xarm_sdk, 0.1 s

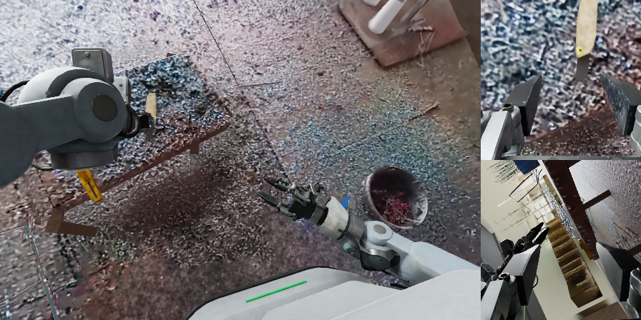R 284 -26 273, 66 75 -8, -38 24 -89, 53. L 477 243 335, 40 -4 -91, -11 -99 0, 53. Camera 191 161 864, 28 -23 -93, -26 -95 16
right.set_servo_cartesian([283.6, -26.3, 272.9, -94.8, 26.4, -43.4])
right.set_gripper_position(448)
left.set_servo_cartesian([477.0, 242.7, 335.1, -179.8, -23.9, -6.3])
left.set_gripper_position(443)

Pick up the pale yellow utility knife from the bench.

right.set_servo_cartesian([283.7, -26.4, 272.8, -94.8, 26.5, -43.4])
right.set_gripper_position(454)
left.set_servo_cartesian([515.3, 221.5, 342.6, -180.3, -19.7, -9.9])
left.set_gripper_position(450)
